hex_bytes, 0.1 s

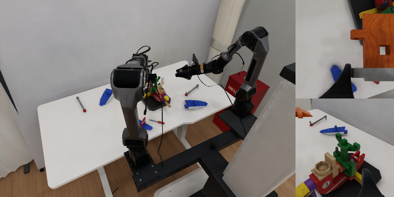R 183 625 900, -91 35 23, 24 -1 97, 35. L -25 605 749, 3 93 37, 97 -12 22, 74. Camera 840, 0 68 73, 100 0 0

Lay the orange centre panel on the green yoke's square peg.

800800800800800800AA58B48E58A488383D77F5ED
